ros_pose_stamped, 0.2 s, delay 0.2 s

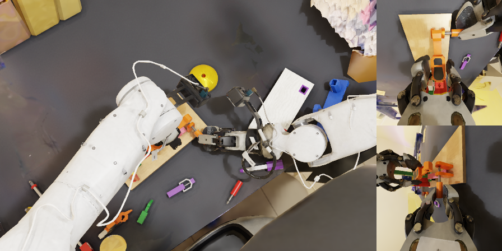R 379 -112 47, 63 69 -36, 5 -50 -87, 15. L 426 -46 88, 2 -13 -99, -99 -10 -1, 37. Camera 208 46 1001, 22 -15 -96, -56 -83 0
right_pose: {position: {x: 0.3792, y: -0.1124, z: 0.0471}, orientation: {x: -0.810, y: 0.149, z: -0.303, w: 0.479}}
right_gripper: {position: 0.0152}
left_pose: {position: {x: 0.4263, y: -0.0463, z: 0.0881}, orientation: {x: 0.740, y: -0.669, z: 0.051, w: 0.040}}
left_gripper: {position: 0.0366}

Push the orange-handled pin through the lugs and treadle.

right_pose: {position: {x: 0.3680, y: -0.1133, z: 0.0462}, orientation: {x: -0.811, y: 0.150, z: -0.301, w: 0.480}}
right_gripper: {position: 0.0000}
left_pose: {position: {x: 0.4264, y: -0.0464, z: 0.0880}, orientation: {x: 0.740, y: -0.669, z: 0.051, w: 0.040}}
left_gripper: {position: 0.0000}
